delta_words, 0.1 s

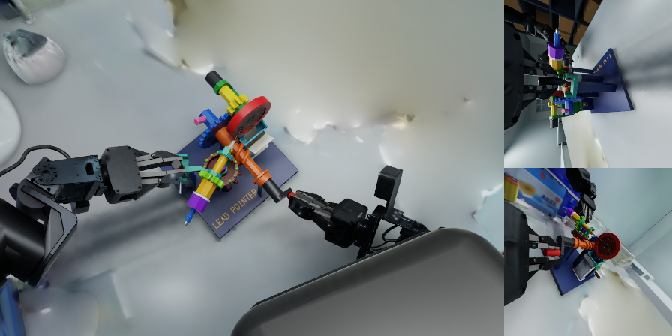R 90 784 134, -83 34 45, 54 69 48, 16. L -137 707 182, 82 51 26, -29 -1 96, 17. Camera 907, 0 97 25, 100 0 0

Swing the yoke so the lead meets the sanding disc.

R right 4 up 9 away 3 tipaway 0 close 16 L close 17
